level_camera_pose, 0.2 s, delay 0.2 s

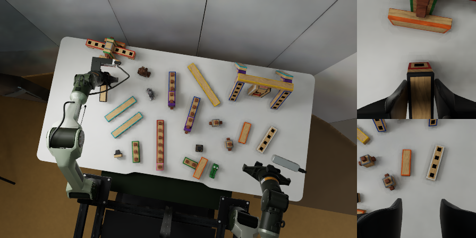R 309 1055 -50, 13 90 43, 95 1 -31, 39. L -327 1230 323, 3 95 32, 100 -1 -9, 31. Camera 1295, 0 99 11, 100 0 0
R577764237513590543595501469039 L418807331503595532600499491031

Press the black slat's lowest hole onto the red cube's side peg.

L416808332503591542600500493000
